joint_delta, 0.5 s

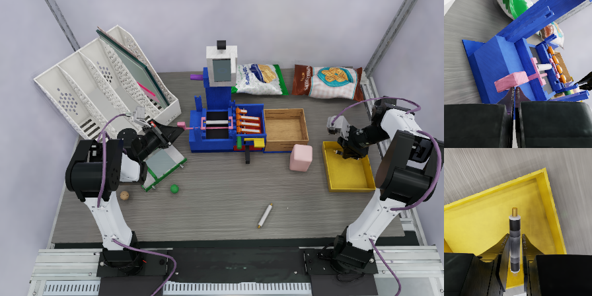R joints -20 109 75 -55 -27 -89, 341 -380 54, 16 43 -89, 93 -36 0, 12. L joints -1 113 34 73 37 -46, 418 181 105, 79 -61 -8, -34 -55 76, 0. Camera -140 21 964, 49 2 -87, -1 -100 -2

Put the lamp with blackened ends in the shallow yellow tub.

R482524458548494493488
